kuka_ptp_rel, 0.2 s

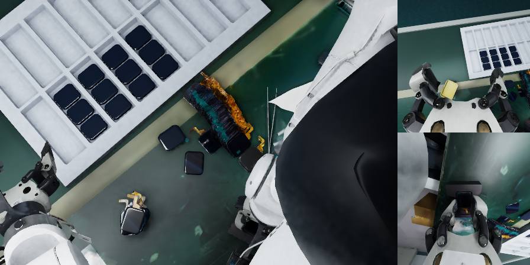R joints -15 -67 -26 -121 -39 -2 67, 142 -10 37, -6 16 -98, 92 38 0, 32. L joints 88 -58 -82 -127 63 17 -56, 458 247 219, 82 -11 -56, -14 -99 -1, 120. Camera 171 104 1068, 16 -14 -98, -65 -76 0

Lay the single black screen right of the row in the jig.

R: PTP_REL {A1 0.55, A2 -0.38, A3 -0.56, A4 0.14, A5 0.37, A6 0.41, A7 -0.56}
R: GRIP(26.0)
